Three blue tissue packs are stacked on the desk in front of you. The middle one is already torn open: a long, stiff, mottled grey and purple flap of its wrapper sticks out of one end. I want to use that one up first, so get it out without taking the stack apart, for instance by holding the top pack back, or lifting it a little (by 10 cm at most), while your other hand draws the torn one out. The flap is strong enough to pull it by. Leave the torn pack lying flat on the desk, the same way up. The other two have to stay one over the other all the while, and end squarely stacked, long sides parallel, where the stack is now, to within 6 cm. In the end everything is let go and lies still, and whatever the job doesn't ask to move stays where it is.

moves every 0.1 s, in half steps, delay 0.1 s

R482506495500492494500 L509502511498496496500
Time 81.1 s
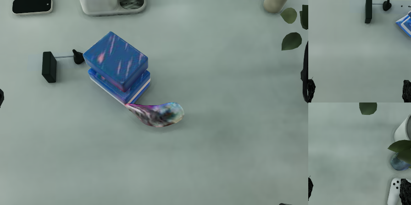C570 R578629308500589546600497506094 L414628298498589546600499507094

R465512491501486490500 L520502522499492490500
R437518485501476482500 L535504537495484484500
R427512481506472476500 L545500545498478480500
R445502484510478479500 L537492541499478484500
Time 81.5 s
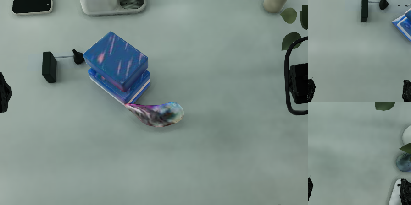C570 R570634306498591542598494518094 L418631302501590543599494509094

R451504486512480477500 L539494537499474484500
R451508490512480475500 L543494541497472482500
R454508493510482479500 L537494535499476484500
R452506492510480479500 L541498535497474484500
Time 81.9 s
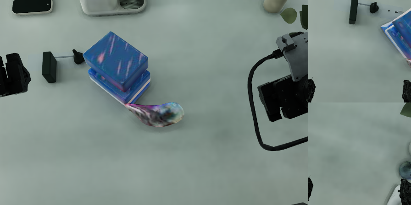C570 R556638302500590543591482538094 L427632309506591540597485519094

R450508492512480477500 L547500536495472484500
R456508493512482479500 L544496533497476486500
R452510492512480479500 L548502532495474486493
R450512496512480477500 L550506532493470485493
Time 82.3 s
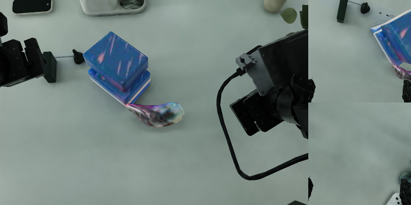C570 R547641300503590544582473550094 L434634314509592537593479529091

R458508499509484481500 L544500527497476488500
R454516499508480479500 L550506528495474488500
R450524500508478475500 L554508528493472487500
R456520501508482479500 L546502526497476490500
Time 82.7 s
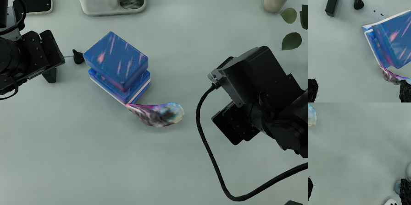C570 R538643298504588547571464561094 L443636318512593534588474539088

R450522500508478477500 L552508526495476490493
R448524502510476475500 L556510524493472489493
R458518501508480479500 L547506522495478492500
R454524501508476475500 L555514520492476493495
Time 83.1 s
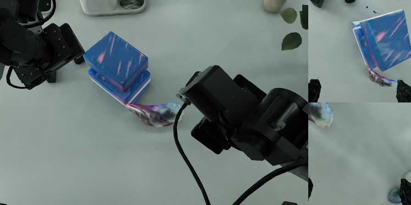C570 R529647296506588548559458569094 L451639321514594531584472546082

R450524502508472473500 L559516518493472491495
R458518503508476477500 L547508516494478494500
R454524503508472475500 L553516514492476493495
R452524504510468475500 L559518516492474493495
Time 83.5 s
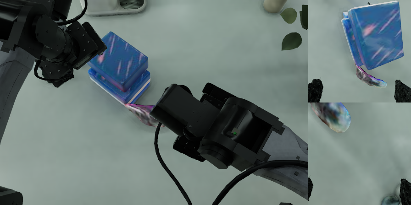C570 R520652295509587549543452577094 L461643323515595528578471556076

R460518503510474479500 L547514514494478496500
R454526505508470475500 L557520510492478495494
R453530507508468473500 L559522510492476495494
R463522507508472477500 L545514509496480498500
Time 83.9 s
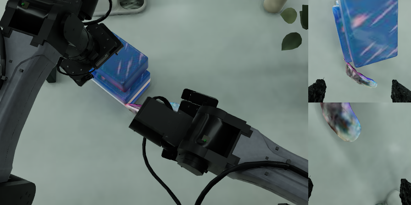C570 R512657294510585551526448581094 L470646325516596524572472564068

R457526507508468475500 L554524506494480500494
R457528509508466473500 L556526506494478500494
R463526509508472477500 L544520507496480500500
R465530511508472477500 L544526505494482500494
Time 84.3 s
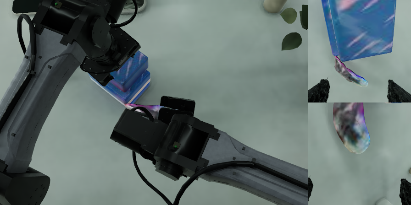C570 R506662294511584553509446584094 L478650325515596521567474569063

R471526516507472481500 L536524507494482500494
R473530514508472479500 L538524507496484502500
R479530510507476481500 L532520504496488502500
R487528511507482482500 L524516504498490502500
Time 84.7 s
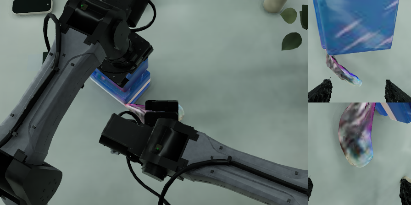C570 R501667295510583555495446584094 L485655325515597518563476574058

R493524512507486484500 L516512505500490502500
R495522514507488486500 L512510507500492504500
R499522512505490486500 L512512505500494504500
R499520512505490488500 L512514505498496504500
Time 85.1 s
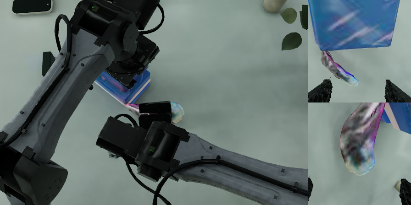C570 R500671296509582556488445583094 L488657325515597518560477576058

R501520512505492488500 L510514503498496504500
R503520512505492488500 L510514503498496504500
R505518512505494488500 L508510503500496504500
R505512510505496490500 L506506502
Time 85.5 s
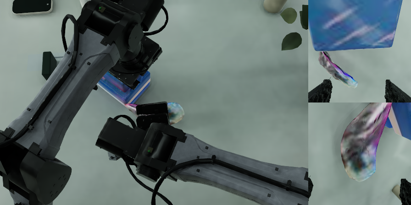C570 R499673297508582556483445582094 L489659325514598517560478577058

R507508509505498490500 L504502502
R508506507505498490500
R510506507505500490500
R510506507505500490500
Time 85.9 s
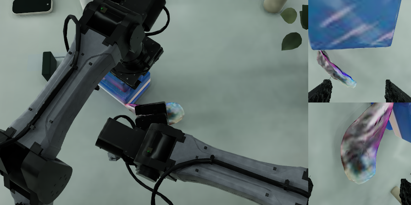C570 R498674297508582557482445582094 L489659326515597517559477577058

R510506507505500490500
R510506507505500490500
R510506507505500490500
R510506507505500490500 L496502498
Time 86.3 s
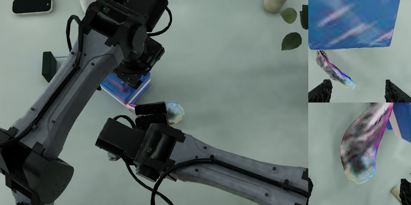C570 R498674297508582557482445582094 L490659326513597518559478577058

R510506507505500490500 L496500498
R510504507505500492500
R510504507503500492500
R508502505
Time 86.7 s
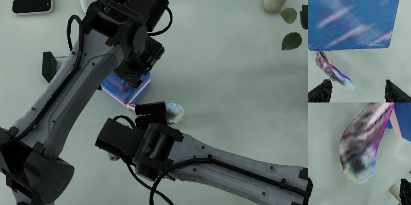C570 R499674298510581558481445581094 L490659326513597519559477578058

R506502502
R504500500
hold
R504500500
R504500502 L498500496
R506500502 L498500496
R504500500 L498502496
L498502496
hold
R504500500 L498502496
R504500500 L498502496
R504500500
R507514511502500498500 L500516496496500502500
R508530523 L500532496494500504500
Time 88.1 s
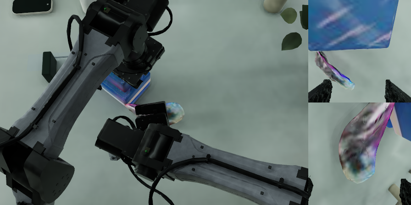C570 R499675298511581558480444581094 L490659326513597519559477578058

R510546533504498500500 L502550496490502505500
R507550541 L504562498490502505500
R501536534506500506500 L506552500492502505500
R492526531505498508492 L508544503
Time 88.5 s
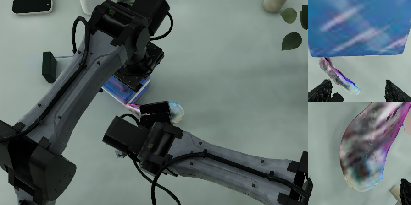C570 R502682301513580558478445581094 L489665325510599513560484579058

R490520529505498508492 L510534507498502500500
R494522528505498508500 L510534507
R496520522504500506500 L510530507500502500500
R497518518 L508530507
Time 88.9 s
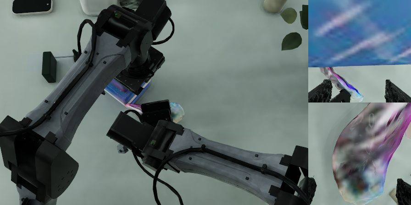C570 R502686305511579560479443579087 L489670325508599511560486579058

R493514518 L508528507498502500500
R497516518 L508528505
R499516516 L508526505
R499514514 L508524505498502500500
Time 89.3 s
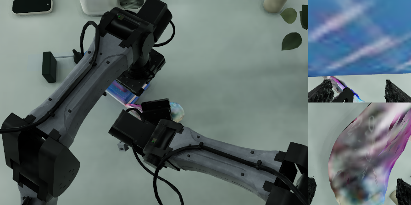C570 R502688307510579561479442579087 L490672325508599510560487579058

R499512512 L508522505
R497508510500498504491 L508518505
R498508506500500504491 L508512505
R498506504498500504482 L508508505
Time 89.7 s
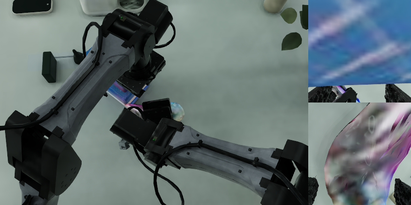C570 R502689308510578561479441578078 L490674325507599509560489579058

R498504504498500504482 L508508505
R498504504498500504482 L508508505
R500504502498500504482 L508508505
R500506500498500502482 L508508505
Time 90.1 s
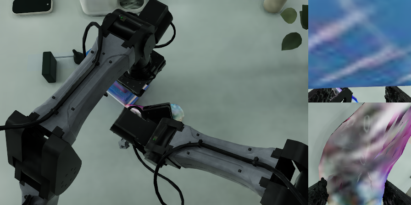C570 R502689308509578562479441578054 L490674325507599509560488579058

R500506500498500502482 L508508505
R500506500498500502482 L508508505
R500506500498500502491 L508508505
R500506500498500502491 L508508505
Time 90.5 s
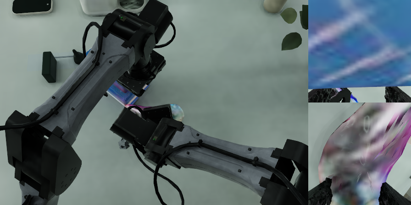C570 R502689308509578562479441578049 L490674325507599509560488579058

R500506500498500502491 L506508502
R500504500 L504508500
R500504500 L502506498
L500504498
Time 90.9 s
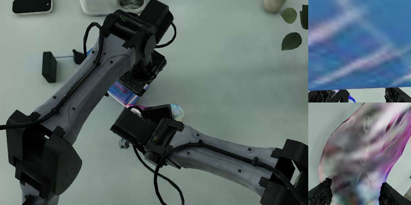C570 R502689308509578562479441578049 L490674326508599510560488579058

L502504498
L500504498
L500504498
L500504498
L500504498
L500504498
L500504496
L500504496
L500504496
L500502496
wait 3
R506496494 L504502494
R515490489496498498490 L507502492
R523488484 L509500493
R530486478496498496490 L509498493
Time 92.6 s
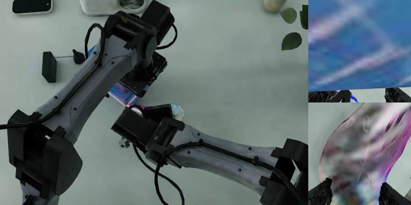C570 R502690309509578562480441578049 L491675325507599509561488578058

R532484476496496496490 L508498495
R530484478496498496490 L506498494
R523484482 L504498496
R521484482
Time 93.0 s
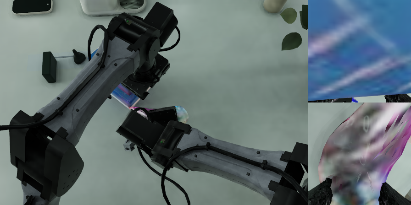C570 R505689307509579561479441578049 L492675324508599509562488578058

R523484482 L500496500
R528484478 L500496498
R526484480 L500496498
R519484483 L500496500
